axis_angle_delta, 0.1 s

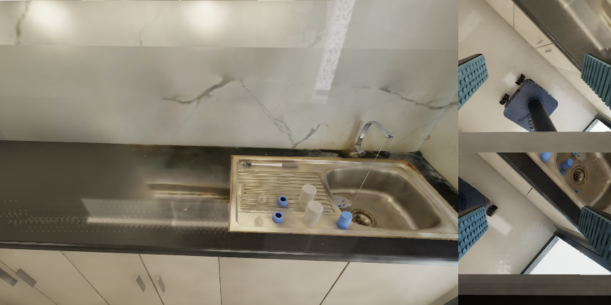R 346 -495 404, 29 3 -96, 61 -77 17, 84. L 349 502 399, 28 0 -96, 64 -75 18, 84. Base. Head 0 37. Camera 103 2 724, 80 0 -61, 0 -100 0

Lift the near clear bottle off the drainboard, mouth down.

right position: 0.0 0.0 0.0; rotation: 0.14 -0.99 -0.07 0.1
left position: 0.0 0.0 0.0; rotation: 0.99 -0.15 -0.01 0.1
base: 1.0 0.3 0.0
